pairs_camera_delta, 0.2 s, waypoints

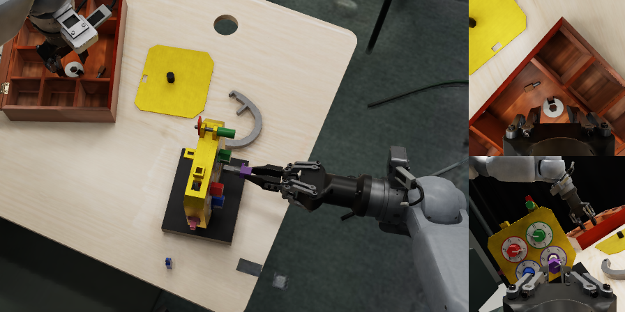R 28 29 1001, -98 -18 8, 18 -59 79, 18. L -301 -165 1145, -9 31 95, -72 64 -27, 43. Camera 1015, 0 -39 -92

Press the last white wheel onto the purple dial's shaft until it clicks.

R: position x=+0 y=+0 z=+0 rotation rx=+0.0 ry=+0.1 rz=-0.1 grip=-18 | L: position x=+0 y=+1 z=+4 rotation rx=+0.0 ry=+0.1 rz=+0.0 grip=+1
